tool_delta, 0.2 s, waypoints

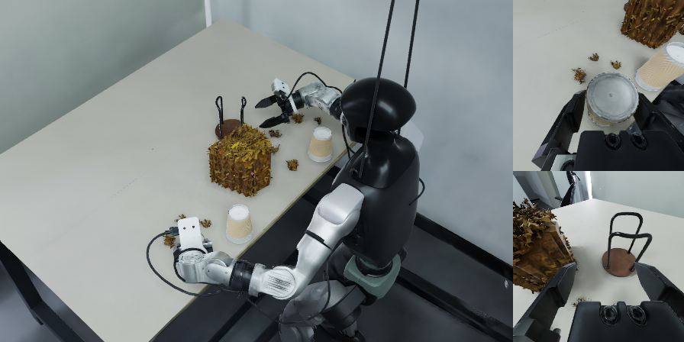R 17 1046 1190, -92 37 -13, -13 3 99, 82. L -148 1070 755, -13 61 78, 98 -2 18, 59. Camera 1145, 0 73 68, 100 0 0

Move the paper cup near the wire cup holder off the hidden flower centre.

R500500500 L523501482500501500498
